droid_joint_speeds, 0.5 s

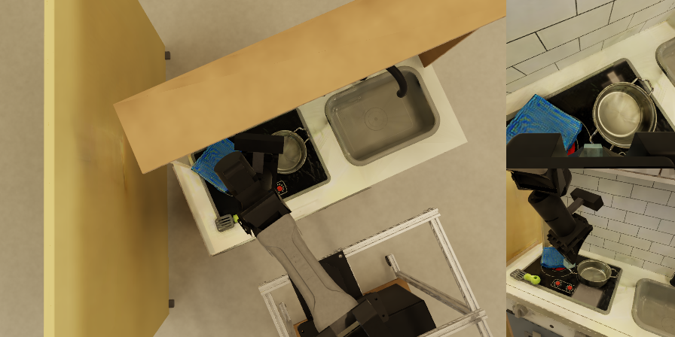R joints 12 102 67 -28 23 34, 385 37 57, 48 -29 -83, -47 -88 4, 20. Camera 346 70 1032, 5 -2 -100, -40 -92 0

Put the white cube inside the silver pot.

[-0.37, -0.02, -0.08, 0.19, -0.48, -0.67, 1.00]
